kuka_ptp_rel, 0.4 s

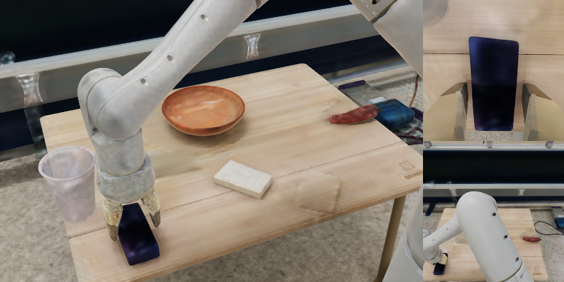R joints 35 55 56 91 -48 63 -78, 397 327 26, 0 0 -100, 1 -100 0, 75. Camera -232 442 665, 75 -33 -58, -40 -92 0

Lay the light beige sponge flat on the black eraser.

PTP_REL {A1 -5.00, A2 -5.62, A3 1.98, A4 2.63, A5 4.11, A6 1.63, A7 -7.98}
GRIP(96.1)
